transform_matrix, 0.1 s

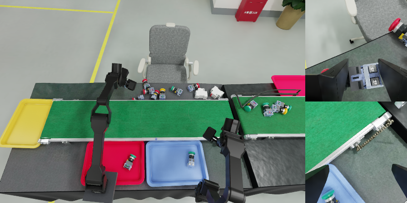R 236 -338 177, 36 -25 -90, -54 -84 1, 85. L 648 229 96, 63 -14 -76, -32 -94 -9, 37. Camera -86 5 1001, 54 2 -84, 8 -100 2
right matrix: 0.756 -0.543 0.365 0.236 -0.483 -0.840 -0.249 -0.338 0.442 0.012 -0.897 0.177; gripper: 0.085
left matrix: 0.705 -0.318 0.634 0.648 -0.297 -0.944 -0.143 0.229 0.644 -0.087 -0.760 0.096; gripper: 0.037

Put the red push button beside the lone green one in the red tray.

right matrix: 0.755 -0.544 0.366 0.236 -0.483 -0.839 -0.250 -0.338 0.443 0.012 -0.897 0.177
left matrix: 0.763 -0.267 0.589 0.606 -0.246 -0.962 -0.118 0.227 0.598 -0.054 -0.800 0.118; gripper: 0.022
